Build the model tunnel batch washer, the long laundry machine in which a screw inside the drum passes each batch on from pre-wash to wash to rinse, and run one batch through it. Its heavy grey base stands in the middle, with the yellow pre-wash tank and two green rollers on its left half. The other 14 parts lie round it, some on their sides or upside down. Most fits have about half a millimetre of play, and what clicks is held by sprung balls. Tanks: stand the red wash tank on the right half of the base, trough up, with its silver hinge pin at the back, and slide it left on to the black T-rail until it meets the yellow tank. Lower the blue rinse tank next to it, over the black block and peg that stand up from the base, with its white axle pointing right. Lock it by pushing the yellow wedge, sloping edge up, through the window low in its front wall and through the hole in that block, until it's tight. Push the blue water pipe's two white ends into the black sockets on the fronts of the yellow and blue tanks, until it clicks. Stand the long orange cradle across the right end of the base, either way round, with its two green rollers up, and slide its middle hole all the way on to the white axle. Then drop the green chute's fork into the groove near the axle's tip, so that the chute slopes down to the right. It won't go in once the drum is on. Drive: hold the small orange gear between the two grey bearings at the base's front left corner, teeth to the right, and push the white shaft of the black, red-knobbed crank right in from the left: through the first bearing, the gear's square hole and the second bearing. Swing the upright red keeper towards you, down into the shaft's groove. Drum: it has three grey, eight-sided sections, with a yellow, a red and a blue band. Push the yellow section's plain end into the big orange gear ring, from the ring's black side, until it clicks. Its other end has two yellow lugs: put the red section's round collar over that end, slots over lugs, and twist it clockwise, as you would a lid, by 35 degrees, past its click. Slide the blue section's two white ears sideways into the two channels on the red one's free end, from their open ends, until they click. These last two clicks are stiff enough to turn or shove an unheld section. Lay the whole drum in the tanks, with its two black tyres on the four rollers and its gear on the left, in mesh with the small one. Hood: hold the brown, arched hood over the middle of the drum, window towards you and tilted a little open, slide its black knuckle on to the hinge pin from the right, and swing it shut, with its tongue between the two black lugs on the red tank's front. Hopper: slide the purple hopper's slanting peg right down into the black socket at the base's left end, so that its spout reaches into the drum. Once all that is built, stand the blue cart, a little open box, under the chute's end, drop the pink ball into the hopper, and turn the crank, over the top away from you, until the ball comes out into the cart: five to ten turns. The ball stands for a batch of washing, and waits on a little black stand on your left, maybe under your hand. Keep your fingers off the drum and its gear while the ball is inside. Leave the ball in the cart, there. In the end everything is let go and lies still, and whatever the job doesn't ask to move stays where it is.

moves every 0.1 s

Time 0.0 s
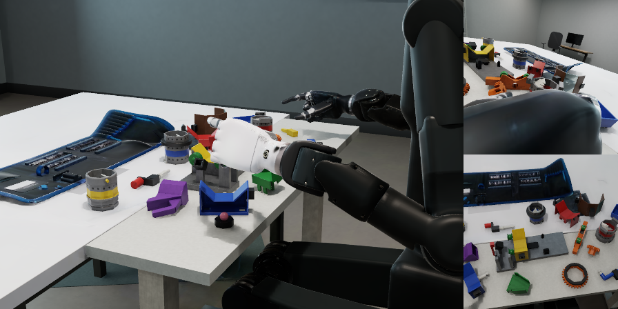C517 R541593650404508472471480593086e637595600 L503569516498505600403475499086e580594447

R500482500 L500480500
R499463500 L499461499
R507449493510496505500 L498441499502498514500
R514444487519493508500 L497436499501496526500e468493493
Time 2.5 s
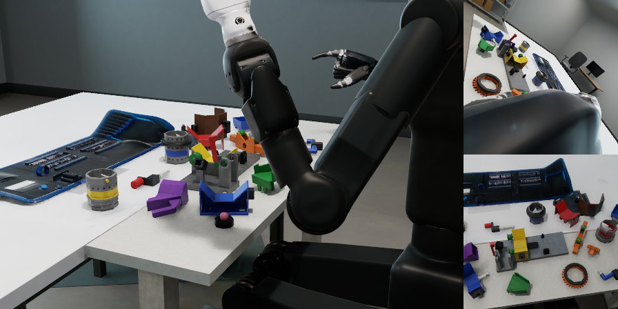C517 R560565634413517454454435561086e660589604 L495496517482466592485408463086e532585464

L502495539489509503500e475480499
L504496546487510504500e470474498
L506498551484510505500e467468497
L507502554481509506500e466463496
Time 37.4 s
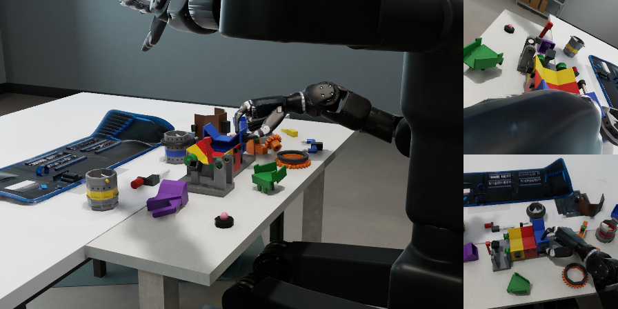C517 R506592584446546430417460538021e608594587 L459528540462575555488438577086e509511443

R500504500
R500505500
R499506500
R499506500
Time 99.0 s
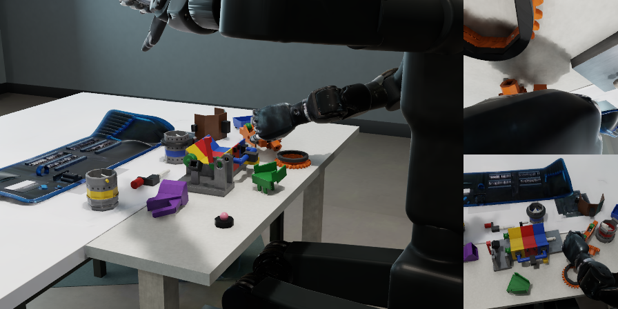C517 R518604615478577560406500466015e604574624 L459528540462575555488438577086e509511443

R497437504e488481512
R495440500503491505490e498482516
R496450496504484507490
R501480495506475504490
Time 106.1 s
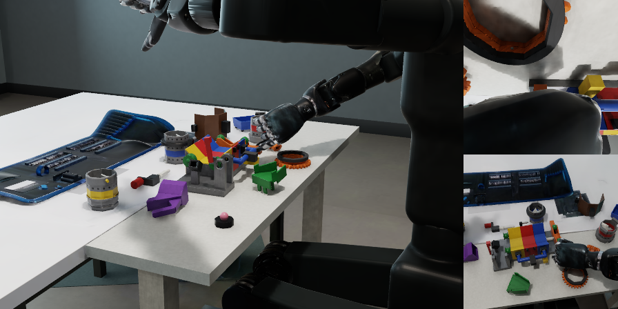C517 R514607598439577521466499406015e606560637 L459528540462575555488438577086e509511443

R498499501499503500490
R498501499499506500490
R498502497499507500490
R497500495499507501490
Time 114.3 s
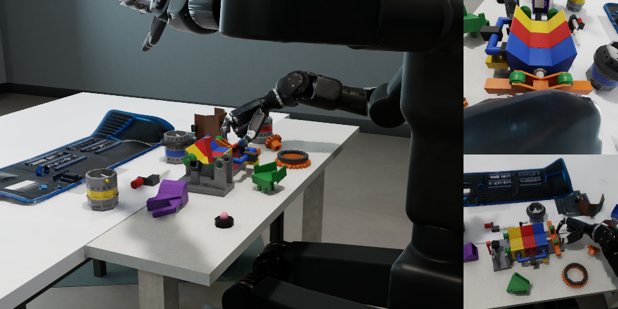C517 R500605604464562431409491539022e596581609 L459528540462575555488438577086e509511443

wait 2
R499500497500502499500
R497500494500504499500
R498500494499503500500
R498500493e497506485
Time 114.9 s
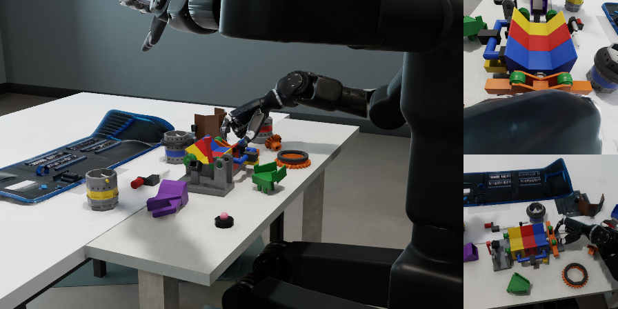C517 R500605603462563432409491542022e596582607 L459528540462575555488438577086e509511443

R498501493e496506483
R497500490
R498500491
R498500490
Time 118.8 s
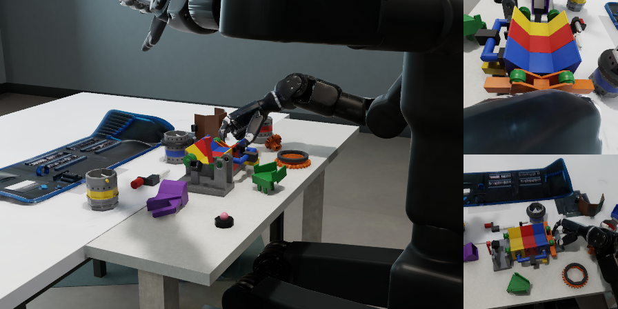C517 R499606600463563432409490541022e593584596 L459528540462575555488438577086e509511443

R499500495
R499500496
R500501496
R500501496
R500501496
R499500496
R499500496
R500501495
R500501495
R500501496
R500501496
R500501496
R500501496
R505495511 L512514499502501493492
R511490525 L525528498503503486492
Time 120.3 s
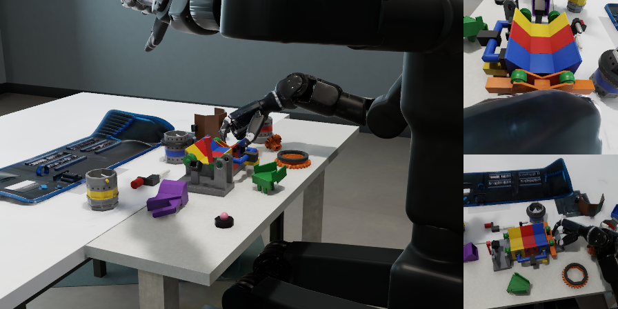C517 R500605600464562430408491539022e594585597 L462530541467575557486437576082e509512442

R510476536506500508500 L534543496503503479500
R506465545515502517500 L537550494503502474500
R497456532518500524500 L540554494503500472500
R490453517517498526500 L541556495503499471500
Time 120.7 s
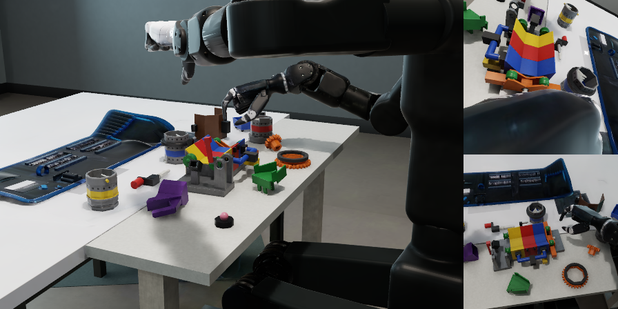C517 R499588608450561439414460531022e597584602 L477547540496578562466440573080e511517439

R485456505514497523500 L543557496501497471500
R483458500511497521500 L542557497499496471500
R490476504506499511500 L544555499498496472500
R497492508503501503500 L543554500496495473500
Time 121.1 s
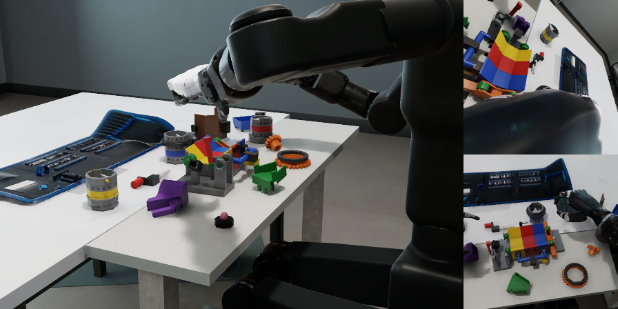C517 R493574605438554442425437521022e595583602 L491567539522575562441459570080e511525439

R500502511 L544554502494495475500
R501504511501503499500 L545553504492496477500
R502503511501503499500 L544551507491499481500
R502502511501503499500e505498511 L542549511491502484500
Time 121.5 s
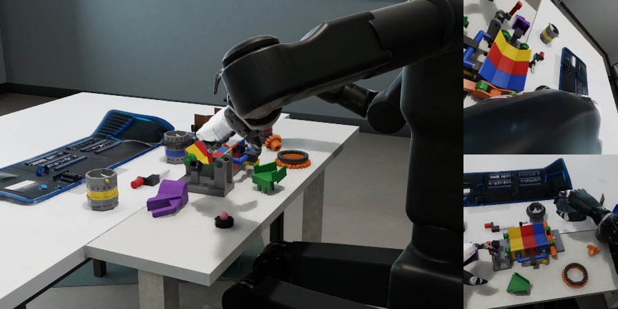C517 R493574606439554443425437521022e595583603 L506587540540573556429486569080e509534443

R501502509e505498511 L531539516495502491500e489522528
R502502508 L522531520498502497500e489519530
R501500504 L510516514
R500500501 L504503508
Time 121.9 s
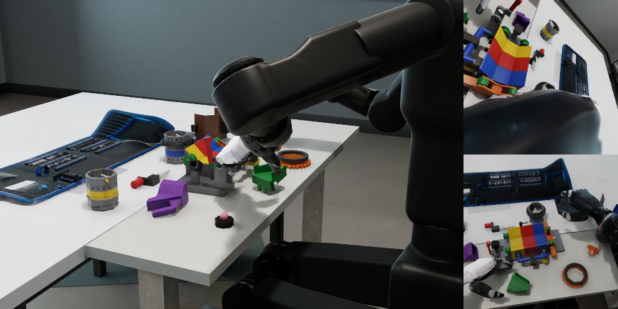C517 R494575607438555444425438521022e596583605 L515598546546572552430493571080e507541451

L499500502
L498500501
hold
hold
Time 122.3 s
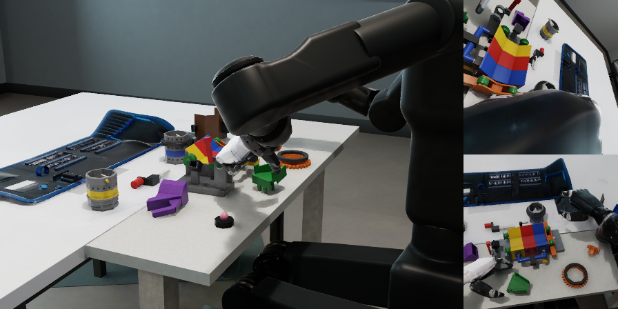C517 R494575608438555444425438522022e596583605 L515598546546572552430493571080e507542452

hold
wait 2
L502504503
L504507505
L506508506501502499500
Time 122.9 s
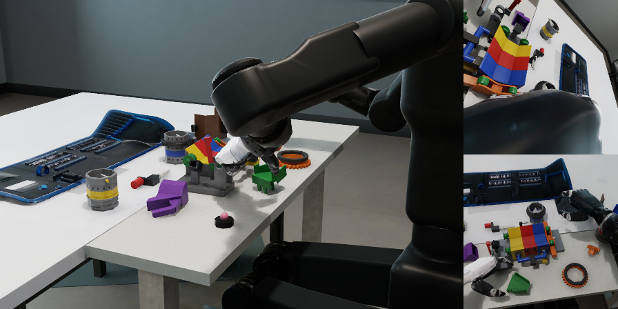C517 R494575608438555444425438522022e596583605 L514599547545573552430492571080e506542453

L506507506e495499512
L505506504e493495512
L505503505
L504501507
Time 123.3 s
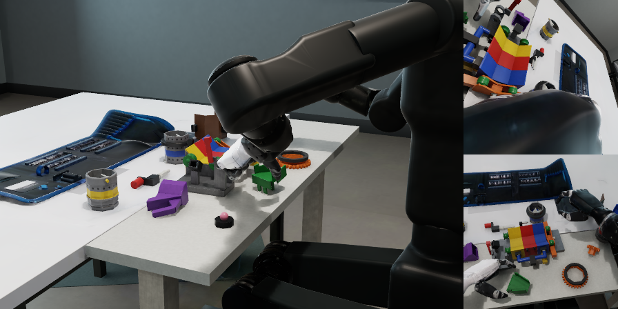C517 R494575608438555444425438522022e596583605 L516601548545573552431492572080e505542456

L506504506
L505504504e495496512
L503503501e495494509
L502499502
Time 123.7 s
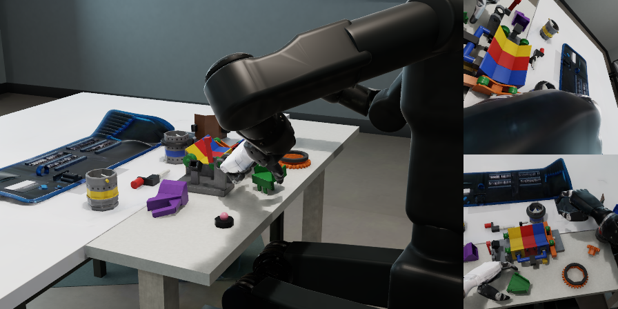C517 R494575608438555444425438522022e596583605 L517603549546573551431493572080e504542459

L501497503501500500460
L502498502500500499460
L503499502500501499460
L501500501500501500460
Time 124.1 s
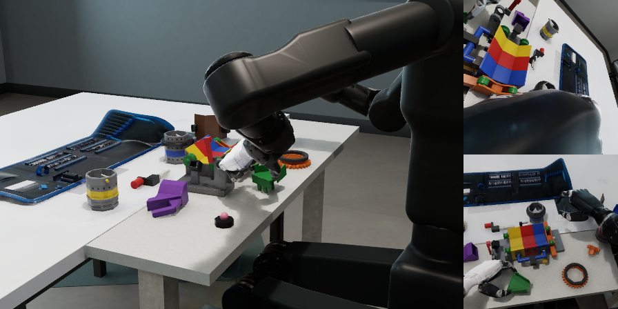C517 R494575608438555444425438522022e597583605 L517603549545572552430492571057e503541459

L501500500500500500460
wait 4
R513496509500502504500 L500483499
R526493519500505509500 L500465498
R536494527500507510500 L492446496503498502490
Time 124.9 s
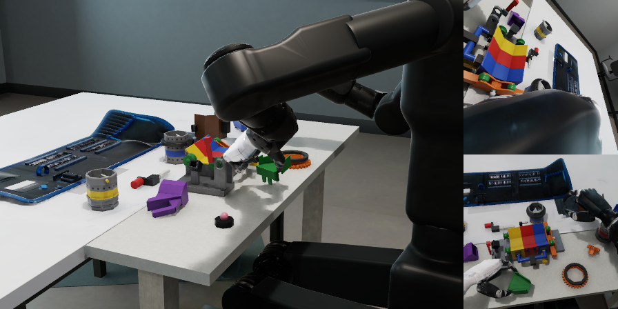C517 R499571612431549447432432525022e601585605 L519595549547571552431494572057e503536458

R541497527500507509500 L484438493506497504490e499449484
R527500516501504505500 L478438507507494502490e497452495
R511504506e515502507 L475439523507492499490
R502503500e507499508 L475451542504491498490
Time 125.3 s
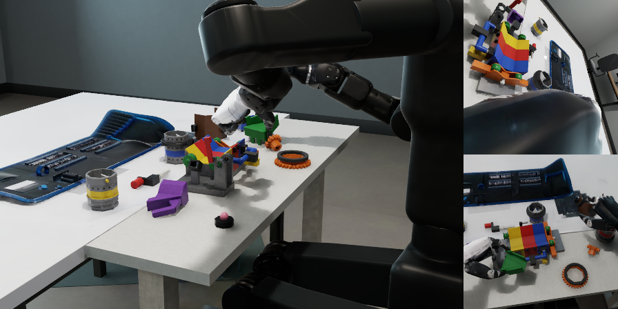C517 R508572617426545450437428528022e611589606 L511575552544566560423493563057e501520459

L474464551500489496490
L478477561494490500490
L482483567491490504490e496449594
L489492571490491509490
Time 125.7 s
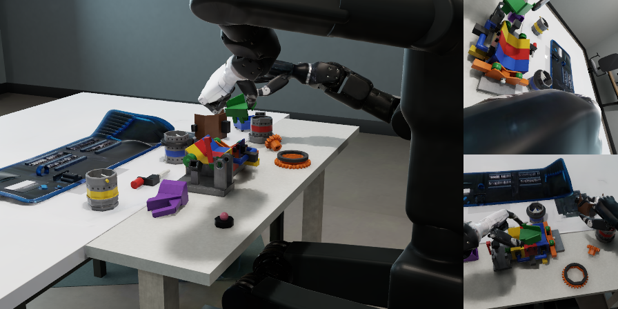C517 R508572618426546451437428528022e611588607 L502570572535571561411503546057e498507487

L493499572490491513490
L499515567491492513490
Re504498506 L502525562492493514490
Re504498506 L506538549494494509490e533520576
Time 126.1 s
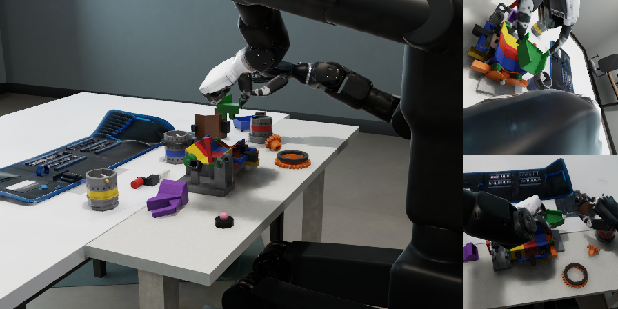C517 R508572617426546450437428528022e612588607 L498577596514582556406494533057e507503521

L510546540496496506490e530531560
L509543523499498503490
L508541509499499500490
L503526500e506515510
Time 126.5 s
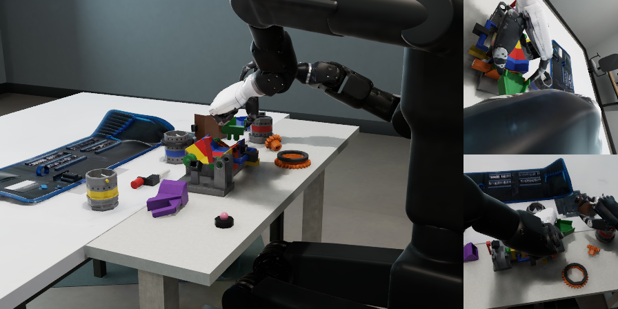C517 R508572618426546451437428528022e612588608 L501590604510584554405491530057e514513535

L500511500e504503506
hold
L499497503
L500498502
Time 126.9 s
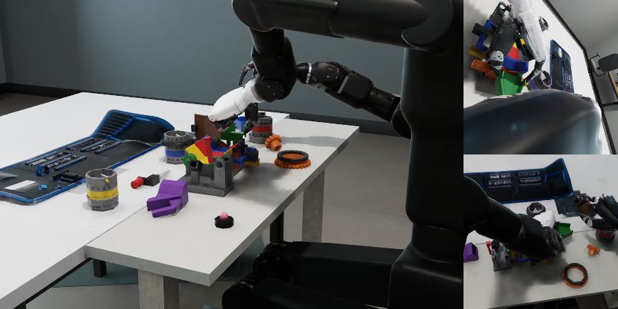C517 R508571618426546451437428528022e612588608 L501594603509584553405491530057e515515537

L500498501
hold
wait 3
L499501499
L499501498
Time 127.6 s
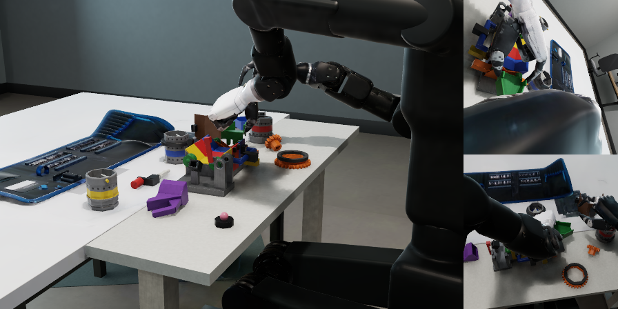C517 R508571618426546451437428528023e612588608 L501593604509584554405491529057e515515537

L499502496
L498504495e508492508
L498504496e508492509
hold
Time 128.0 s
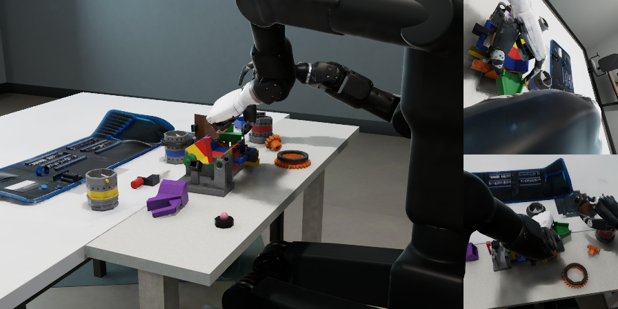C517 R508571618426546451437428528023e612588608 L500594602509583555405491529057e516513538

L500502501
L499505500500500501490
L500506499
L500505499e507498508
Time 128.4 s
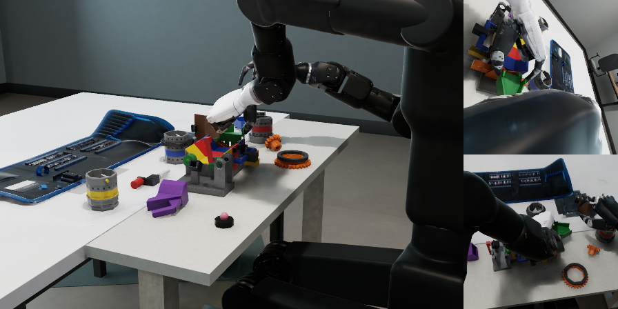C517 R508571618426546451437428528023e612588608 L500595603509583555405491529057e517513539

L500506499e508498509
L501505500
L501504501
L501507501
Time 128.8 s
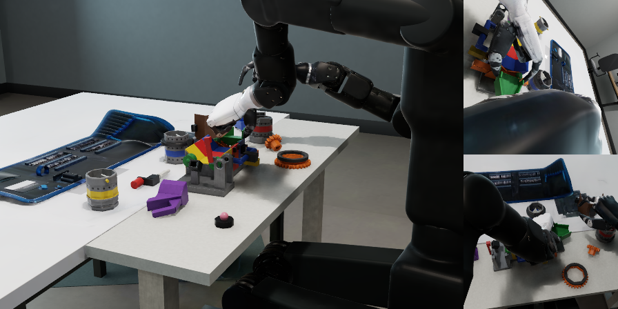C517 R508571618426546451437428528023e612588608 L500597602508584554405491529057e519513541

L501506500
L500503501
hold
hold
L500504500
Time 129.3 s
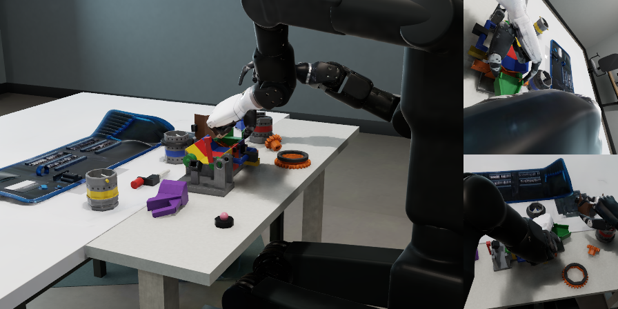C517 R508571618426546451437428528023e612588608 L500597602508584554405491529057e519514541

L500507500500501499490
L500505500
L500502501
hold
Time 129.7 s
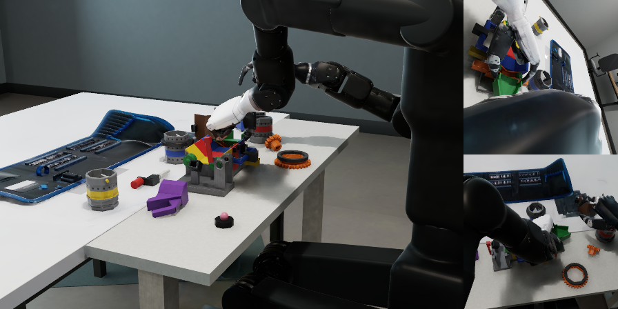C517 R508571618426546451437428528023e612588608 L500599602509584554405491529057e519515541

hold
L500501500500500501532
L500501500500500501532
L501501500500501500522
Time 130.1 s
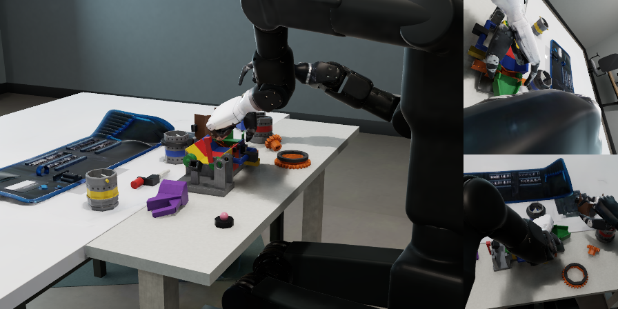C517 R508571618426546451437428528023e612588608 L500599603509584554405491530077e519515541

L501501499500500500506
hold
hold
hold
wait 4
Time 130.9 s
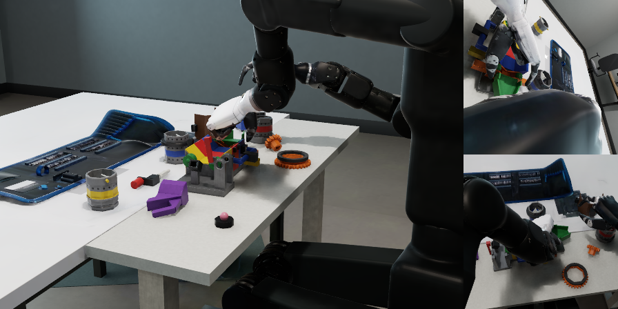C517 R508571618426546451437428528023e612588608 L500599603509583554405491530079e519515541

R505504500509496493536 L498484490
R509508500517491486536 L496467480
R513509506525488481518 L483448484510497492500
R514510511530487478505 L473437494519495485500
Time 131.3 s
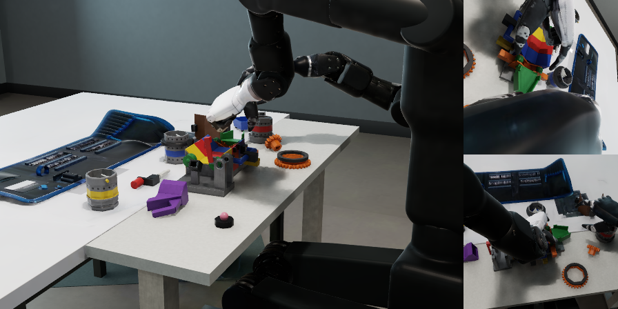C517 R512577617445571455420440503055e612581619 L499588597516579560404498528079e514507533

R515510512532488476500 L465444502526494480500
R515509512531488475500 L463453509531493478500
R516512511530489474500e485453537 L461461515534493478500
R515515513529490473500e481452532 L462468516534495479500e477545459
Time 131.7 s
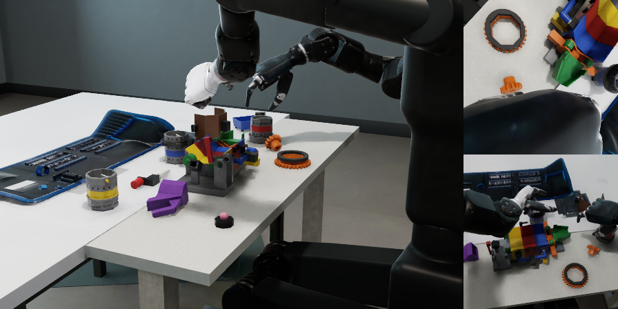C517 R519585618484597483407480470055e608567632 L487568604530538587405515526079e504507516

R516522515527493472500 L464473519533496483500e484555472
R515527514524495473500 L464478521532495485500
R511532507513497483500e486484504 L479493512518496492500
R507536500503499492500e498495503 L496504504505499497500
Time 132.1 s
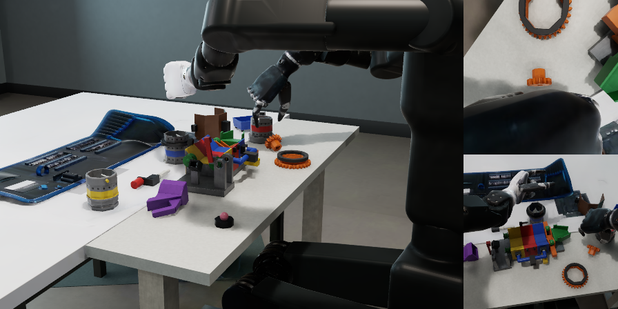C517 R524595622513599508408515463055e601557636 L475559610528503596406520527079e500522511

R505523503501501496500 L503503502e499513495
R504509505 L502498502e499510494
R501502502
L499502498
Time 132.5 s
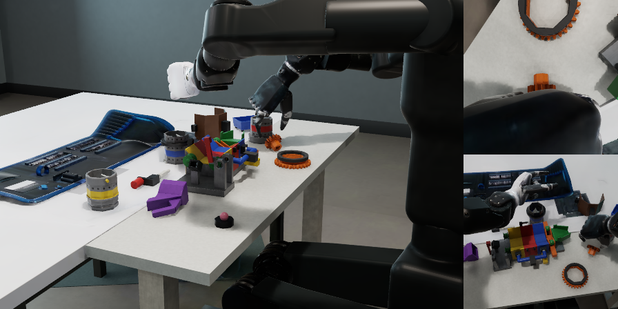C517 R526601622517598508409519464055e602557636 L477560611530501595407521529079e500525510

hold
hold
hold
hold
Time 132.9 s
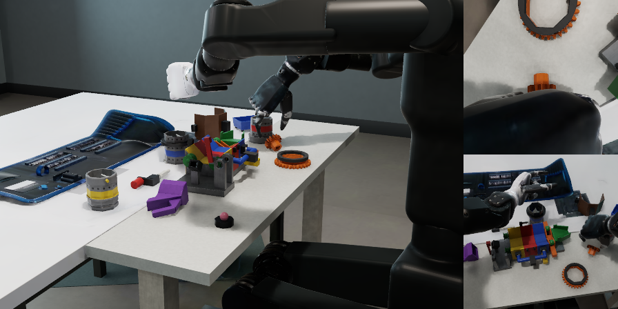C517 R526601623517598508409519464055e602557636 L477560611530501595407521529079e500525510

hold
hold
R501505501
R501509501500499501500
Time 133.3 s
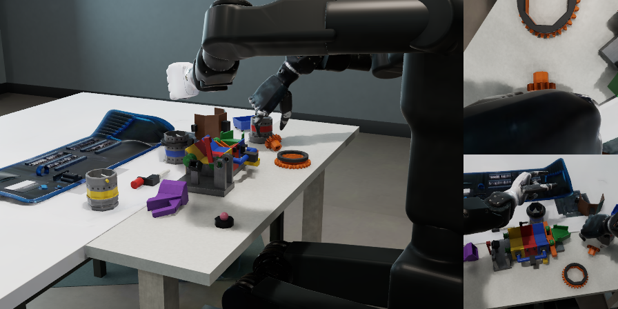C517 R526601623516598508408518464055e602557636 L477560611530502595407521529079e500526510

R501510500
R503511500e502494505
R503510500e501492506
R503508503
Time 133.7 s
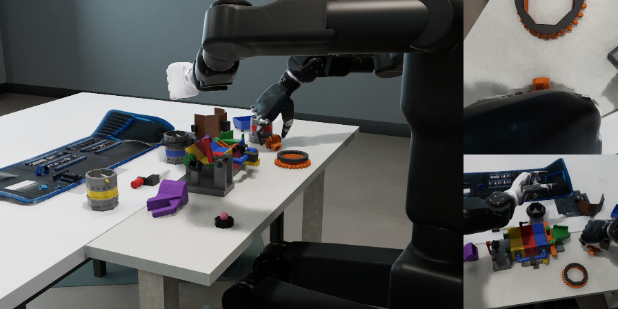C517 R527607623516598508409518464056e603557637 L477560611530502595407521529079e500526510

R501505502
R501505500
R501503499
hold
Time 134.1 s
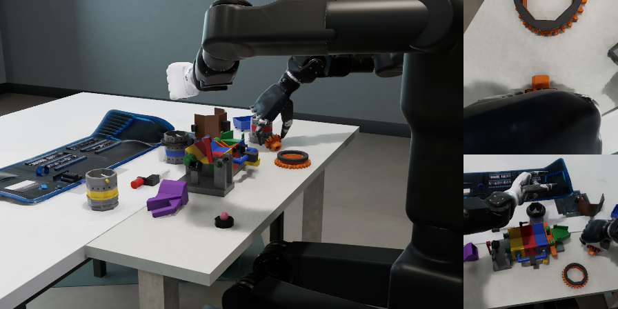C517 R527607624516598508408518464056e603557637 L477560611530502595407521529079e500526510

R500501499500499500460
R500501499500499500460
R500500499500499500460
R500501499500499500460
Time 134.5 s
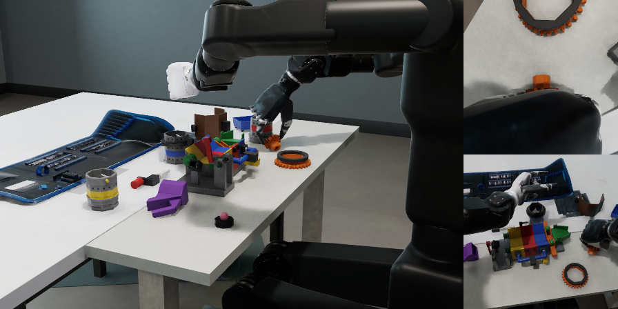C517 R527607624515598508408517464045e603557637 L477560611530502595407521529079e500526510

R500500499500499500460
hold
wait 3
R501484500
R501468501
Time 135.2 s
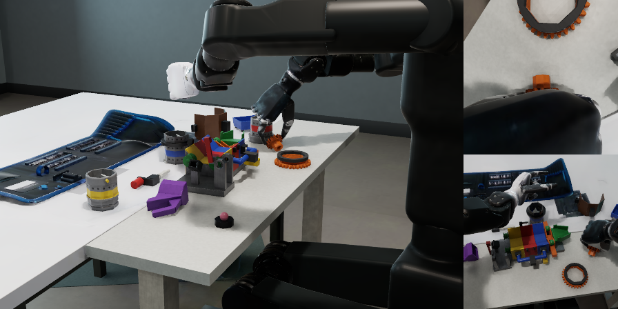C517 R528605623518598508409519463045e605557638 L477560611530502595407521529079e500526510

R504468503505495514490
R505472504509489529490
R518491503510488531490
R526506505509490530490
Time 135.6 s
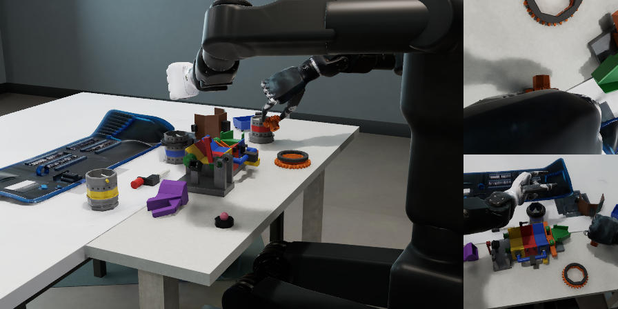C517 R527593624475594522415489448045e619558642 L477560611530502595407521529079e500526510

R528514504511489528490
R530521504514488525490
R528523502517486520490
R526524503520485516490
